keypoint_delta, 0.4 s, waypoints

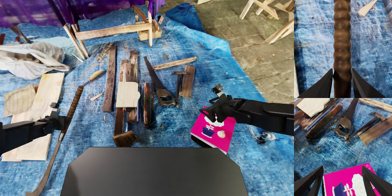R 266 523 258, -41 76 50, 77 0 64, 68. L -453 699 266, 9 81 58, 99 -1 -13, 33. Base. Camera 769, 0 87 50, 100 0 0

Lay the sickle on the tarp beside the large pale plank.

R500500500497500497504500503 L501522500466501505531500496 B500500500
